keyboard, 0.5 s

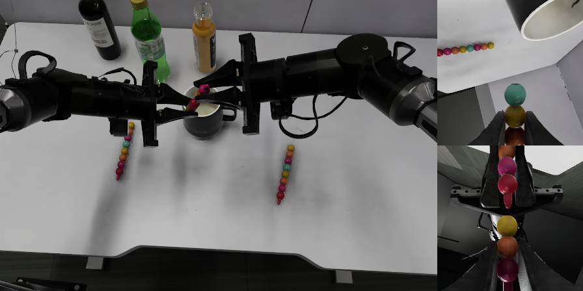R -20 431 297, -93 36 9, 2 28 -96, 15. L -54 523 324, 86 48 18, -3 -30 95, 15. Camera 703, 0 90 43, 100 0 0

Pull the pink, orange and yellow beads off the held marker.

R> a1 f3 x15 L> x15
